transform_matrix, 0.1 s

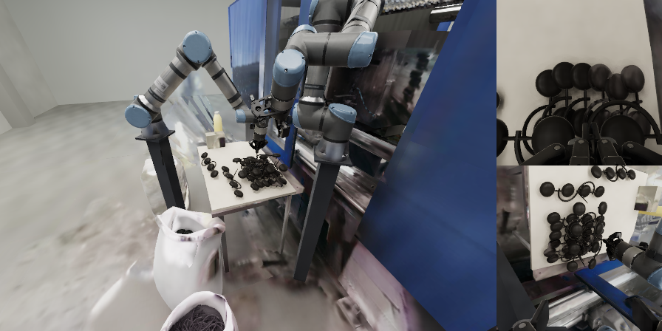R -164 -235 474, 64 14 -76, 60 52 61, 88. L 212 -83 155, 23 16 -96, 52 -85 -2, 6. Camera -892 -316 745, 82 22 -53, 26 -97 0
right matrix: -0.477 0.603 0.639 -0.164 0.845 0.516 0.143 -0.235 -0.244 0.608 -0.756 0.474; gripper: 0.088
left matrix: 0.822 0.520 0.233 0.212 0.495 -0.854 0.163 -0.083 0.283 -0.019 -0.959 0.155; gripper: 0.006

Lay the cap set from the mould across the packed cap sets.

right matrix: -0.477 0.603 0.639 -0.164 0.844 0.517 0.143 -0.235 -0.244 0.608 -0.755 0.474
left matrix: 0.819 0.521 0.239 0.213 0.495 -0.853 0.165 -0.083 0.290 -0.017 -0.957 0.117; gripper: 0.000
